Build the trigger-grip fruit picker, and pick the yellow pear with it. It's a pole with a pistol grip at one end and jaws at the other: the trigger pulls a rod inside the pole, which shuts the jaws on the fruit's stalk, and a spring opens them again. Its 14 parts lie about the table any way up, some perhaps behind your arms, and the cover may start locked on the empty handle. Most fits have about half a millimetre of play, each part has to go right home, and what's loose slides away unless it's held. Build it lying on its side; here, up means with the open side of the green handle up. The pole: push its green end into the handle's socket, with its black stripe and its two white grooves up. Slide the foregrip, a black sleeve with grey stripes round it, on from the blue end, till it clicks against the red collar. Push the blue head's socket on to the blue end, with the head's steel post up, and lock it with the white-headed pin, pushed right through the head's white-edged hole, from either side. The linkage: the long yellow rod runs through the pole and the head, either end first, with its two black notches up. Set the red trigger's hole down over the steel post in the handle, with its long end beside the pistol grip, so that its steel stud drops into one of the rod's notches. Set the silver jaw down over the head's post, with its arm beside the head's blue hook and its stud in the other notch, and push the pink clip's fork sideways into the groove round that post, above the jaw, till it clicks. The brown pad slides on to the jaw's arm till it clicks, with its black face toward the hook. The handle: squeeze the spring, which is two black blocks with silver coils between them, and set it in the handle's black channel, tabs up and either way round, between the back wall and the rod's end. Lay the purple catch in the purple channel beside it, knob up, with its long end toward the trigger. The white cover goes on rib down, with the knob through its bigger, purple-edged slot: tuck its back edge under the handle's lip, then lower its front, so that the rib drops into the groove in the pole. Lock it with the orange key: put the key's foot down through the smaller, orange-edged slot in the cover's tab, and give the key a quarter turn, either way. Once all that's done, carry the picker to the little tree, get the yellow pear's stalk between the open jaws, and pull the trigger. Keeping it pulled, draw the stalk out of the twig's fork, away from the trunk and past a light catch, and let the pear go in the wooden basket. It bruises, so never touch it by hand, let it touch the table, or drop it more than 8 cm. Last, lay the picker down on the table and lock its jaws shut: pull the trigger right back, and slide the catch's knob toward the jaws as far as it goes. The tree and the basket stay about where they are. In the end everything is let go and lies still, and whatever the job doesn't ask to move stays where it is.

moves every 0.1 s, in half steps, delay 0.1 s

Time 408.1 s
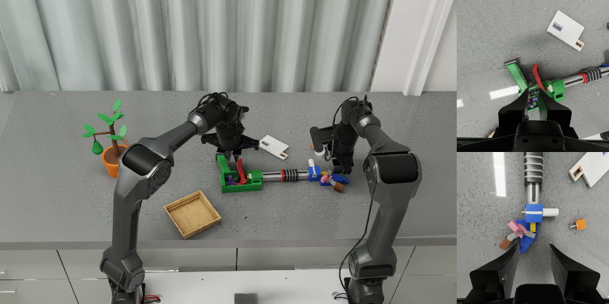C545 R576756493496599515495485599047 L505750496512597522598492482015

R509514513503496495500 L513528531516452507500
R508512512503496495500 L511522528516464507500
R508512512503496495500 L502504524518480506500
R508512512503496495500 L498490525517492504500
R505508509 L494482524517500504500
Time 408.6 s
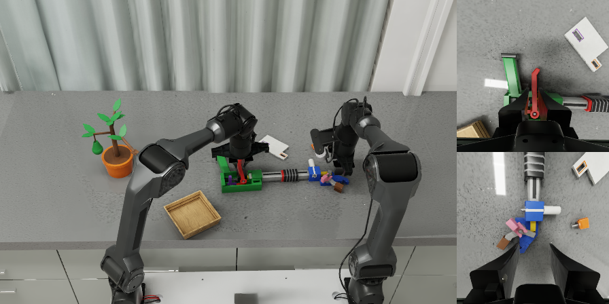C545 R577757494498599516494484599047 L509758497501597524599496512015

R502504506 L493480522517502504500
L493480522517504504500
L493480522515504505500
L492482518512504505500
L494484511510502502500
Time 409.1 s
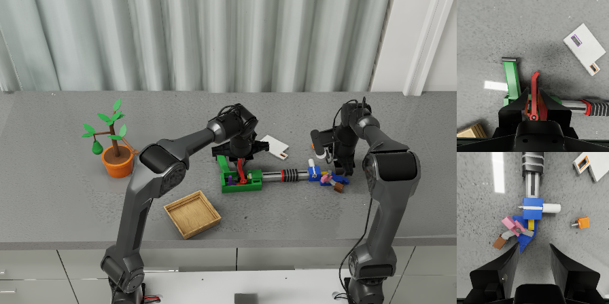C545 R578758495499599517493483598047 L509758499500596528599497512015

L498488507506502500500
L500490503
hold
hold
hold
R506502498501504502460 L503514503498498504517
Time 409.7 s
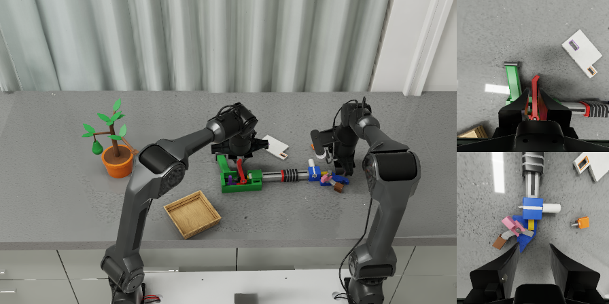C545 R578758495499599517493483598047 L508756500500595531599497511015

R513504497503506503460 L505530503497494505517
R510508497501506502473 L504546505495494507509
R507508499503504503492 L500560506495494507500
R501512502 L498554507497496505500
R498518501 L497548505
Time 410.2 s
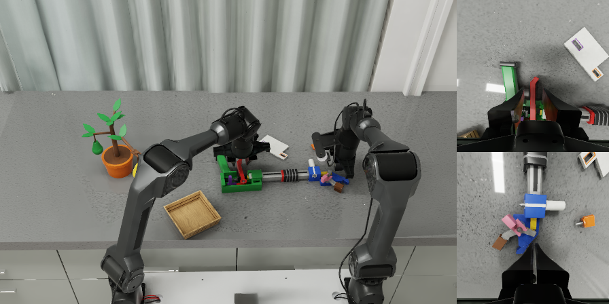C545 R579760494499599517494483598002 L509760501497595530599499513031

R498520501 L496534501
R496522501 L496524501
R496516501 L494518500
R496508501 L494518500
R496502501 L494518500
